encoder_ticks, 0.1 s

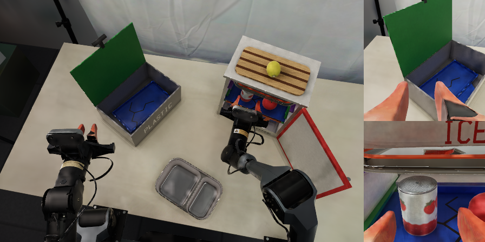R joints 47 118 -57 57 -63 -27, 468 -120 165, 98 -15 -8, -15 -99 -1, 63. L joints 12 31 -38 -4 35 5, 217 335 314, 90 17 -39, 18 -98 -2, 26. Camera -19 33 970, 42 7 -90, 17 -99 0
2588,3392,1394,2697,1326,1741,63,2180,2404,1619,2000,2448,2108,26

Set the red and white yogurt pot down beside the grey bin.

2562,3411,1347,2670,1363,1722,63,2180,2404,1619,2000,2448,2108,27
